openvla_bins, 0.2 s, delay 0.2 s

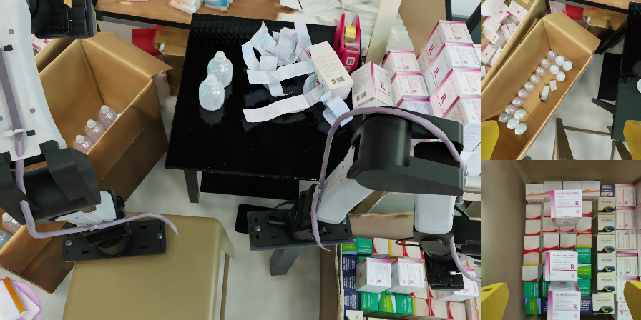R 429 205 933, 46 40 79, -6 90 -43, 86. L -307 -218 724, -8 -7 99, 100 -6 8, 94. Camera 895, 4 -42 -91

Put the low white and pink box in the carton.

done
